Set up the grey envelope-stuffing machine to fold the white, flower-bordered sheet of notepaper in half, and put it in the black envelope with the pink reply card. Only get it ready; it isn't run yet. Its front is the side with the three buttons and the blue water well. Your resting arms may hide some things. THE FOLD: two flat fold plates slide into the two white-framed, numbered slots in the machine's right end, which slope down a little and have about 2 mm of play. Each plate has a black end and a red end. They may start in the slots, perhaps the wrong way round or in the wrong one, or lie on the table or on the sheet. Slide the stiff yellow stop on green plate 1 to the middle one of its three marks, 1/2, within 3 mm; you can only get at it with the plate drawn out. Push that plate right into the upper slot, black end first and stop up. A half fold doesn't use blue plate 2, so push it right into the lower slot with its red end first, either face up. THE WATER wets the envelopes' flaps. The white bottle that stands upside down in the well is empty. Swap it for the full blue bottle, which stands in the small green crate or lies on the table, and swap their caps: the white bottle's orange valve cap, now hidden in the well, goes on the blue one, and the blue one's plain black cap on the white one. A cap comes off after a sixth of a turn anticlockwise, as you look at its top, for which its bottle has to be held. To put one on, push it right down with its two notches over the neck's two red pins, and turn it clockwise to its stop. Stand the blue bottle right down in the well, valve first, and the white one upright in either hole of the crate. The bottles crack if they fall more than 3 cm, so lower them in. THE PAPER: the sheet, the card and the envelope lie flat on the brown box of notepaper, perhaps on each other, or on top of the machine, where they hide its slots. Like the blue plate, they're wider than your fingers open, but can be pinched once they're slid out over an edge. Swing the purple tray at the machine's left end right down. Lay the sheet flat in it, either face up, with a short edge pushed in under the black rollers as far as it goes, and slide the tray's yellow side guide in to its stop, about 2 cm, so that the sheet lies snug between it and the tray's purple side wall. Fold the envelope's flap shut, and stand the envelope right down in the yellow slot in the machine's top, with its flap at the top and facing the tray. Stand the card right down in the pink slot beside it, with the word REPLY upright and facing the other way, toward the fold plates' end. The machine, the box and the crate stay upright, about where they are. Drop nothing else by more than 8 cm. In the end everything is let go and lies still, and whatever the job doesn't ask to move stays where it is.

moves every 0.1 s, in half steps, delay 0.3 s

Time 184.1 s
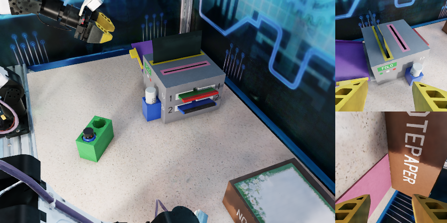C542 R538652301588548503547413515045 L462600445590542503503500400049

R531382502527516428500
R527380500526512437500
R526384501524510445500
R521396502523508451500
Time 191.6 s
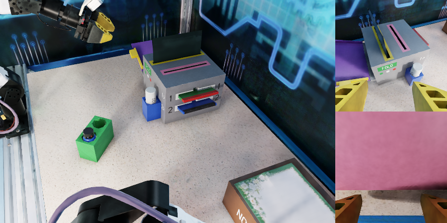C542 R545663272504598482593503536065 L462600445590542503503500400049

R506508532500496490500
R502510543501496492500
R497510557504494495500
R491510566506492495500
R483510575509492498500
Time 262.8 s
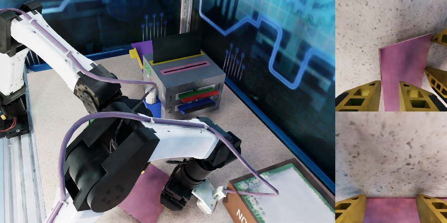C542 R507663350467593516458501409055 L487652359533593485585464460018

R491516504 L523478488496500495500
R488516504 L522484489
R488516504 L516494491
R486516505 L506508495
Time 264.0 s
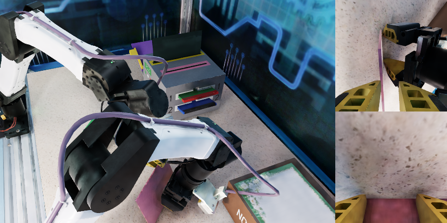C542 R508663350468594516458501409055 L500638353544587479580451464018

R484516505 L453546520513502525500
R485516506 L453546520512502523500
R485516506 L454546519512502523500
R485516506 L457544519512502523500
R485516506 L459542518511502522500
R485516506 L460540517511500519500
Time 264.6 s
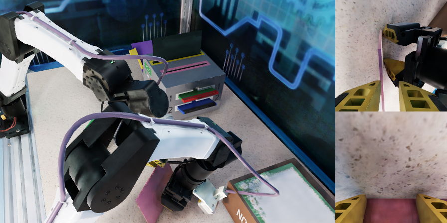C542 R508663350468594516458501409055 L499638353543588479580452464018

R485516506 L462540516511500519500
R485516506 L465538516510500517500
R485516506 L465538516510500517500
R485516506 L466538515510500517500
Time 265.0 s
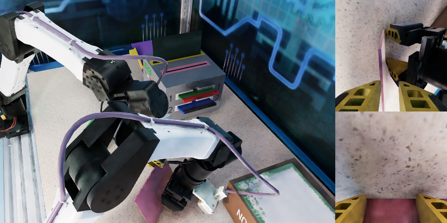C542 R508663350468594516458501409055 L499639353542588480581453464018

R485516506 L466538515510500517500
R485516506 L466536515509500516500
R485516506 L468536514509500516500
R485516506 L469536512509500516500
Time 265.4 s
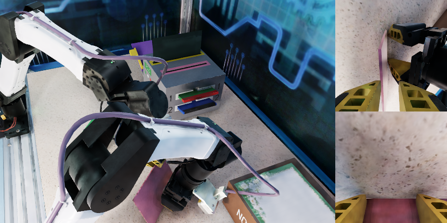C542 R508663350468594516458501409055 L498639354541589480581454464018

R485516506 L469536512509500516500
R485516506 L469534512509500516500
R485516506 L471534511508500514500
R485516506 L473534510508500514500
R485516506 L477530509507500512500
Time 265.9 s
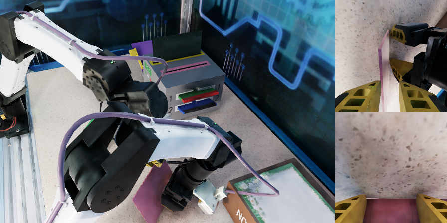C542 R508663350468594516458501409055 L497639354540590481582455463018

R485516506 L482528509507500510500
R485516506 L485524506505500506500
R485516506 L488522504505500506500
R485516506 L495516504
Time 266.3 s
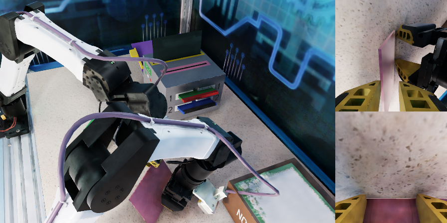C542 R508663350468594516458501409055 L495641355537591482583459463018

R485516506 L506506498
R485516506 L511500495
R485516506 L514496492497500492500
R485516506 L516492491496500491500
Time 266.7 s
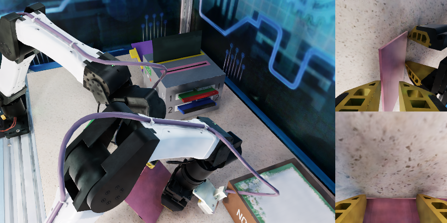C542 R508663350468594516458501409055 L492644357531594485585465461018

R485516506 L519488489495500489500
R485516506 L522484489493500488500
R485516506 L525480487495500486500
R485516506 L525480487495500486500
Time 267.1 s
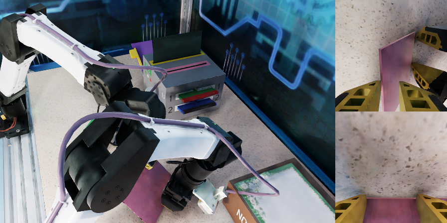C542 R508663350468594516458501409055 L491646358529595486586468461018

R485516506 L525480487493500488500
R485516506 L525480489493500488500
R485516506 L526478488495500486500
R485516506 L527474485494500485500
R485516506 L528470484494500485500
R485516506 L531466485493500483500
R485516506 L535464484493500483500
R485516506 L539460482491500482500
R485516506 L541458482490500480500
R485516506 L542458479490500480500
R485516506 L542458479490500480500
R484516505 L545456477490500480500
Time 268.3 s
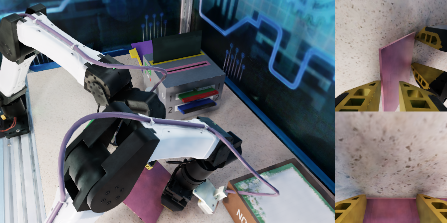C542 R508663350468594516457501409055 L491645357530594486586467461018

R485516506 L542462479491500482500
R484516505 L534470482494500485500
R484516505 L522482489496500491500
R482516506 L512490493
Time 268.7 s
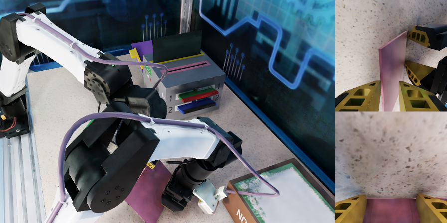C542 R508663350469594516457501410055 L494642356535592484584462462018

R482516506 L506496498
R484516505 L502498499
R482516506
R482516506 L494504502
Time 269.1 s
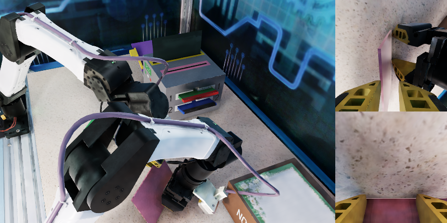C542 R508663350469594516457501410055 L498639354539590481582456463018

R482516506 L491506504
R482516506 L491506504
R484516505 L492506506
R482516506 L491506504
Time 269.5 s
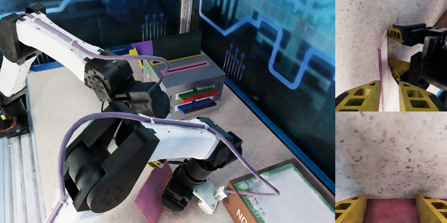C542 R508663350469594516457501410055 L499639354540590481582456463018

R482516506 L491506504
R484516505 L491506504
R484516505 L495504504
R482516506 L497504502
R482516506 L500502500
R482516506 L502502499502500503500
R482516506 L505502496504500505500
R484516505 L506502498
R484516505 L504502499
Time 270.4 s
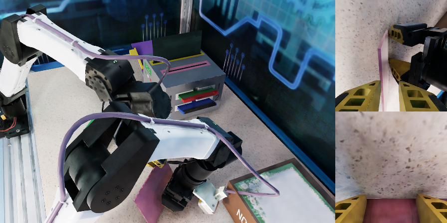C542 R508663350469594516457501410055 L499639353539590482582457463018

R482516506 L501506502502500506500
R482516506 L502506499502502506500
R482516506 L502506499502502506500
R484516505 L498508501502502506500
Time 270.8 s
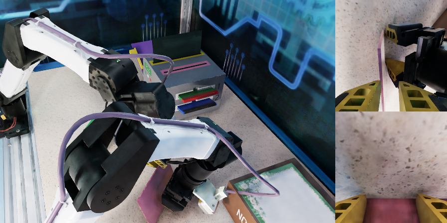C542 R508663350469594516457501410054 L500638353539591482583458463018

R482516506 L492510503502502506500
R482516506 L491510504502502506500
R484516505 L491510504502502506500
R484516505 L491510504502502506500
